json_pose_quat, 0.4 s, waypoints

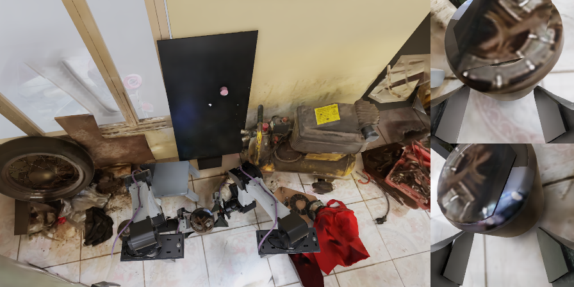R 175 14 51, -21 90 -38, 92 4 -40, 87. L 156 127 50, 17 -92 -36, -98 -12 -15, 87. Camera -112 34 1413, 46 -3 -89, -4 -100 1
{"right": {"position": [0.175, 0.014, 0.051], "rotation": [0.501, -0.648, -0.521, -0.241], "gripper": 0.087}, "left": {"position": [0.156, 0.127, 0.050], "rotation": [0.325, 0.588, -0.579, 0.461], "gripper": 0.087}}

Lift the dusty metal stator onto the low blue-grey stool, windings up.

{"right": {"position": [0.178, -0.006, 0.054], "rotation": [0.529, -0.736, -0.390, -0.163]}, "left": {"position": [0.153, 0.127, 0.047], "rotation": [0.358, 0.595, -0.578, 0.428]}}
